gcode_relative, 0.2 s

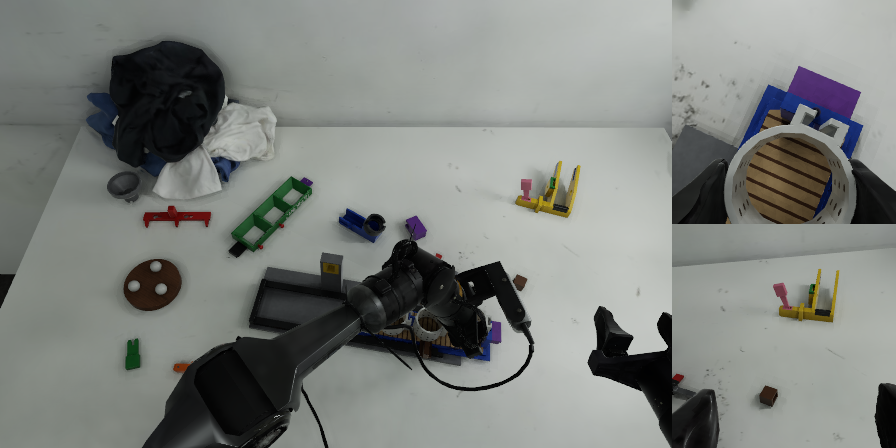R 235 -324 262, 90 -12 -41, -12 -99 1, 63. L 316 -187 82, 11 -49 -86, -97 -22 1, 47. Camera 18 25 774, 57 0 -82, 0 -100 0

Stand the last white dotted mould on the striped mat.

T1 G91 G1 X0.0 Y0.0 Z0.0 A0.0 B0.0 C0.0 S64.4
T2 G91 G1 X0.4 Y-0.4 Z-4.5 A-0.1 B-0.1 C0.1 S35.7
